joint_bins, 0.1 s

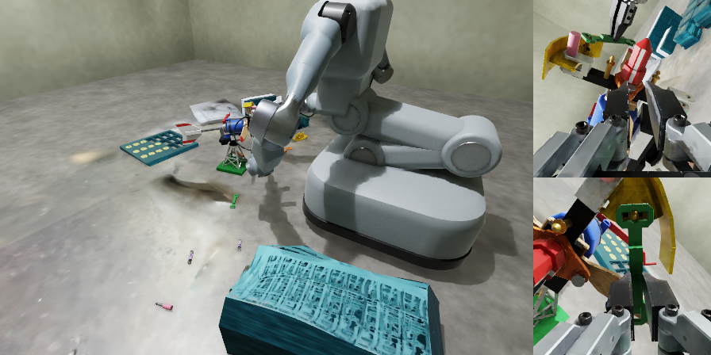R joints -77 45 -11 111 -14 -6 24, 424 -94 300, 90 39 -18, 40 -62 68, 10. L joints 59 -36 35 -90 39 -26 -41, 335 48 266, 54 -84 3, -42 -30 -86, 14. Camera -277 1069 770, 41 -73 -54, -87 -49 1

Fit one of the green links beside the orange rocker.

129 129 128 128 128 128 127 0 128 128 128 128 128 128 128 36
